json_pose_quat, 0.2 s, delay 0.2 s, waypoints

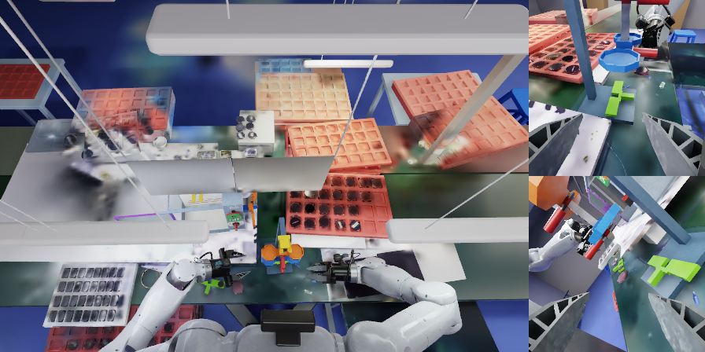R 267 -134 106, 2 99 -15, 60 -13 -79, 60. L 287 119 133, 27 -84 -48, -95 -30 -2, 62. Camera 30 56 1284, 49 0 -87, 1 -100 1
{"right": {"position": [0.267, -0.134, 0.106], "rotation": [0.618, -0.719, -0.236, -0.214], "gripper": 0.060}, "left": {"position": [0.287, 0.119, 0.133], "rotation": [0.296, 0.690, -0.512, 0.417], "gripper": 0.062}}

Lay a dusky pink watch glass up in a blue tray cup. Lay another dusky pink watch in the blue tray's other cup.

{"right": {"position": [0.279, -0.201, 0.062], "rotation": [0.468, -0.655, -0.489, -0.335], "gripper": 0.061}, "left": {"position": [0.239, 0.226, 0.098], "rotation": [0.223, 0.768, -0.382, 0.463], "gripper": 0.061}}
